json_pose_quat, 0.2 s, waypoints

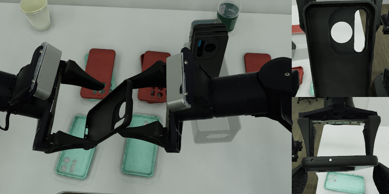R 241 15 274, 1 93 -37, 100 1 5, 78. L 241 78 242, 6 -85 -52, -100 -4 -5, 98. Camera 20 -28 691, 50 4 -86, 8 -100 0
{"right": {"position": [0.241, 0.015, 0.274], "rotation": [0.386, -0.572, -0.597, -0.408], "gripper": 0.078}, "left": {"position": [0.241, 0.078, 0.242], "rotation": [0.324, 0.618, -0.614, 0.369], "gripper": 0.098}}

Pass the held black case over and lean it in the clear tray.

{"right": {"position": [0.258, 0.011, 0.278], "rotation": [0.377, -0.605, -0.593, -0.376], "gripper": 0.068}, "left": {"position": [0.240, 0.149, 0.286], "rotation": [0.204, 0.673, -0.581, 0.409], "gripper": 0.100}}
